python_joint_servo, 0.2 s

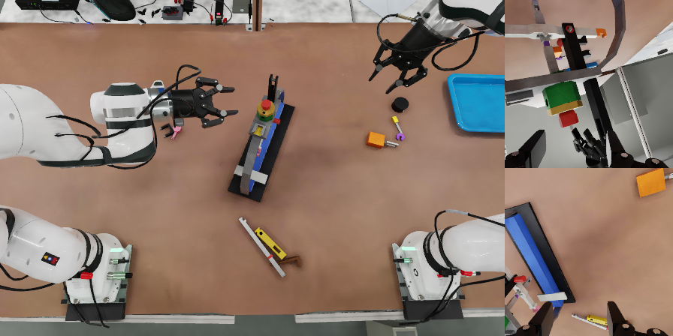R joints 10 -10 1 -122 26 101 40, 425 -322 356, -22 38 -90, -59 -78 -19, 54. L joints -24 -8 -14 -146 -122 133 -19, 397 87 316, 23 -93 -27, 94 15 30, 60. Camera -88 36 1046, 36 0 -93, -1 -100 0
right.servo_j([0.183, -0.177, 0.019, -2.121, 0.448, 1.766, 0.694])
right.gripper.move(0.054)
left.servo_j([-0.415, -0.145, -0.237, -2.552, -2.126, 2.322, -0.339])
left.gripper.move(0.060)

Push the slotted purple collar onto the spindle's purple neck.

right.servo_j([0.159, 0.059, -0.012, -1.966, 0.297, 1.648, 0.493])
left.servo_j([-0.339, -0.200, -0.163, -2.476, -1.625, 2.265, -0.416])
left.gripper.move(0.070)
